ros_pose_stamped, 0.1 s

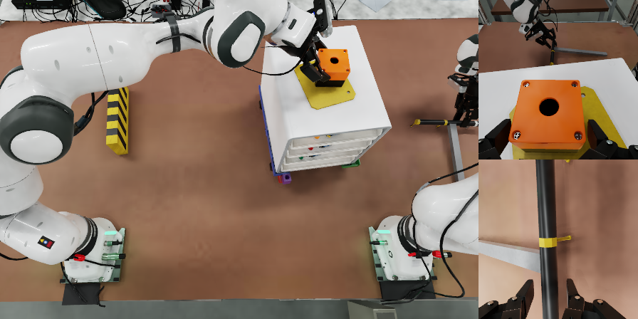R 428 -835 52, -54 2 -84, 84 -4 -54, 43. L 401 -207 422, -1 -72 -70, -100 2 0, 89. Camera -98 20 1039, 36 0 -93, -1 -100 -1
right_pose: {position: {x: 0.4281, y: -0.8352, z: 0.0523}, orientation: {x: -0.695, y: -0.662, z: 0.193, w: 0.202}}
right_gripper: {position: 0.0428}
left_pose: {position: {x: 0.4010, y: -0.2071, z: 0.4224}, orientation: {x: 0.644, y: -0.659, z: 0.273, w: 0.276}}
left_gripper: {position: 0.0886}

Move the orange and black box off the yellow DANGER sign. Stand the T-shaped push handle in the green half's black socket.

right_pose: {position: {x: 0.4284, y: -0.8354, z: 0.0511}, orientation: {x: -0.695, y: -0.662, z: 0.193, w: 0.202}}
right_gripper: {position: 0.0027}
left_pose: {position: {x: 0.4009, y: -0.2095, z: 0.4221}, orientation: {x: 0.643, y: -0.660, z: 0.270, w: 0.279}}
left_gripper: {position: 0.0470}
